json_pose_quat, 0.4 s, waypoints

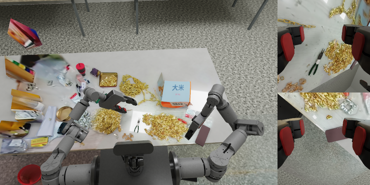R 300 -444 149, -1 -2 -100, 65 -76 1, 106. L 582 29 74, 13 -61 -78, 17 -76 62, 106. Camera -147 -10 1380, 56 -3 -83, -6 -100 0
{"right": {"position": [0.300, -0.444, 0.149], "rotation": [0.008, 0.938, 0.347, -0.008], "gripper": 0.106}, "left": {"position": [0.582, 0.029, 0.074], "rotation": [0.329, 0.938, 0.101, 0.034], "gripper": 0.106}}

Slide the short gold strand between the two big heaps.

{"right": {"position": [0.300, -0.443, 0.149], "rotation": [0.007, 0.938, 0.347, -0.008]}, "left": {"position": [0.595, 0.019, 0.066], "rotation": [0.331, 0.938, 0.101, 0.037]}}
